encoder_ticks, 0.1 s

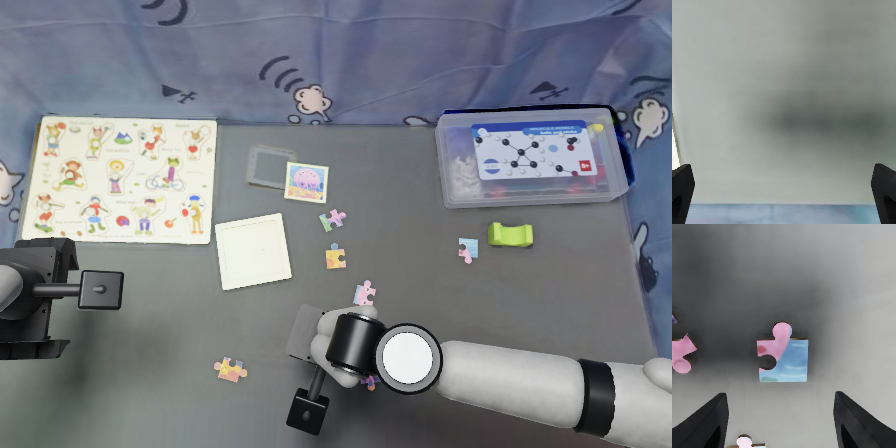R joints -40 45 -81 -128 -54 7 -79, 259 -6 46, 0 0 -100, 31 95 0, 51. L joints -62 91 -80 -124 -2 25 -55, 302 331 138, 0 0 -100, -100 -4 0, 89. Camera 230 -6 743, 29 -1 -96, 1 -100 1
1595,2560,1132,594,1433,2126,1152,51,1342,3080,1142,633,2031,2327,1424,89

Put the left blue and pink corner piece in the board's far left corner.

1594,2561,1131,594,1428,2136,1155,52,1342,3080,1142,633,2031,2327,1424,89
